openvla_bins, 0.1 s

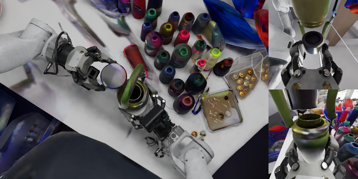R -5 19 909, -69 -71 13, 72 -68 13, 97. L -68 -37 812, 86 42 -30, 48 -86 17, 60. Camera 1013, 0 -19 -98

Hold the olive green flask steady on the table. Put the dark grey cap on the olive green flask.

128 128 128 128 128 128 162 128 128 128 128 128 128 98
